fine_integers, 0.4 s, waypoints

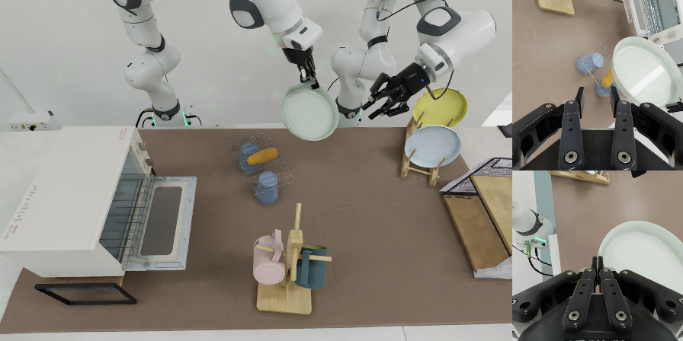R 327 150 384, -1 49 -87, 98 -15 -10, 3. L 414 302 354, 22 -74 -63, -31 -67 68, 36. Camera 1051 -58 916, -61 3 -80, 4 100 1
32736,15014,38420,-20778,-17322,-4366,338,41449,30237,35385,22737,-2472,4259,3601

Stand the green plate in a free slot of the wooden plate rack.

29405,18739,39233,-19214,-18401,-3360,0,41462,30223,35359,22738,-2472,4259,3587
